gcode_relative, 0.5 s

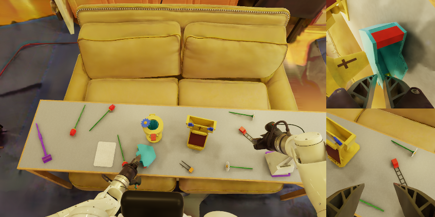R 385 -428 469, 46 20 -87, 41 -91 0, 43. L 351 120 255, 84 -34 -41, -20 51 -84, 10. Camera 12 -34 1450, 46 2 -89, 4 -100 -1

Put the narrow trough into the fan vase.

T1 G91 G1 X0.0 Y0.0 Z0.0 A0.0 B0.0 C0.0 S43.6
T2 G91 G1 X7.3 Y-17.8 Z24.3 A0.0 B0.0 C0.0 S4.3
